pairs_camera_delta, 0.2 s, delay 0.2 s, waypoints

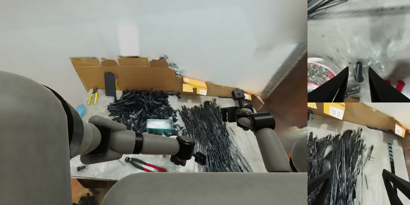R 396 45 705, 12 -8 99, 98 -14 -13, 89. L 115 278 669, -2 69 72, -34 68 -65, 35. Base. Camera 700, 2 -69 -72

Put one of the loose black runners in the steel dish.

R: position x=+1 y=+0 z=+0 rotation rx=+0.4 ry=+0.7 rz=-0.2 | L: position x=+0 y=+6 z=+6 rotation rx=+0.0 ry=+0.1 rz=+0.0 grip=-2 | base forward=+0 left=+0 turn_left=+0.0
